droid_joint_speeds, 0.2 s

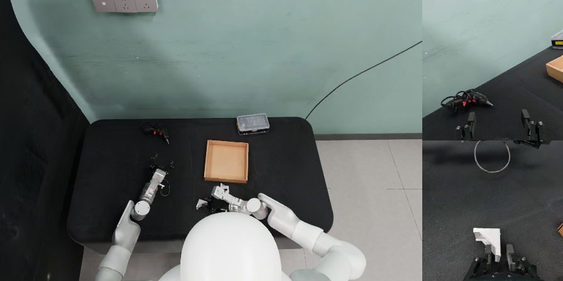R joints 38 40 -73 -91 38 13 18, 402 31 20, 29 79 -53, 94 -35 0, 23. L joints -11 34 26 -80 -14 -8 1, 579 224 96, 95 -30 -12, -32 -89 -33, 70. Camera -5 44 1288, 50 -3 -87, -3 -100 2

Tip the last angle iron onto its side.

[0.00, 0.05, 0.01, -0.05, 0.01, 0.00, 0.00, 0.65, 0.00, 0.00, 0.00, 0.00, 0.00, 0.00, 0.00, 0.00]
